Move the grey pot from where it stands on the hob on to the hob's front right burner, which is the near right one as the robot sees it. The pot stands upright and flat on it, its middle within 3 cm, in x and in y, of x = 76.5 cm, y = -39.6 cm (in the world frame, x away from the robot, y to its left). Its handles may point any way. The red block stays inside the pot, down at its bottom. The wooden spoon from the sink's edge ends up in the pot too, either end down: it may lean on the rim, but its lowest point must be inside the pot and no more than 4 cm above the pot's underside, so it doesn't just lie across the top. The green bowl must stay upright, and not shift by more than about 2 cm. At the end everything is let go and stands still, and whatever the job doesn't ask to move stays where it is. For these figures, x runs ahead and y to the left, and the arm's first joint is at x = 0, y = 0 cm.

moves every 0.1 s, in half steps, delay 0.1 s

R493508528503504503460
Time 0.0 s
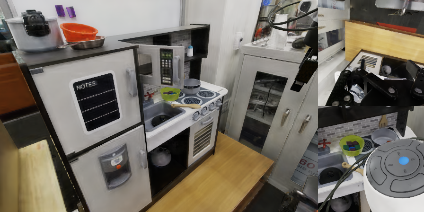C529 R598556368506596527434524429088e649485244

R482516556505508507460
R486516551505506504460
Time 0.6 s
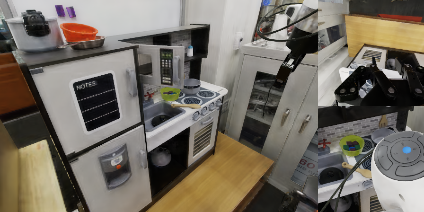C529 R593560382502595532427523435045e642477255

R479516569508508506500
R479516566506508508500
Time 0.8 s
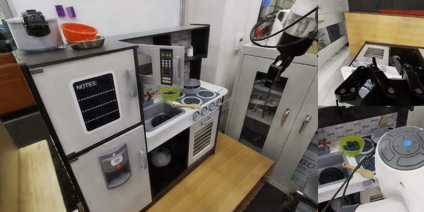C529 R591562390501594534425523438045e638474262

R487512541503506505500
R487510544505506504500
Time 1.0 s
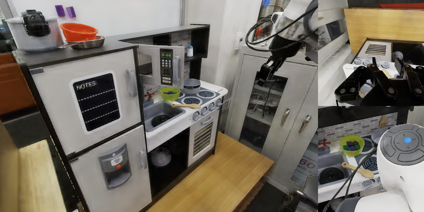C529 R590564395500593535423522441045e636473266

R482510553508508506500
R479522569506508508500
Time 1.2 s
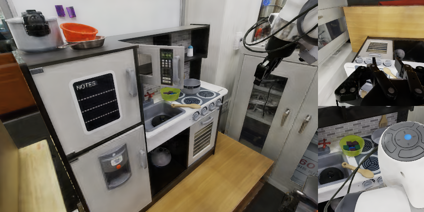C529 R589564398499593537421522443045e634472269

R488516545503506505500
R485508542505506504500
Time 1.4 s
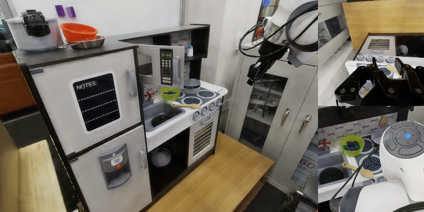C529 R586568407498592539418521446045e630470277

R482508550506508505500
R478522570506508508500
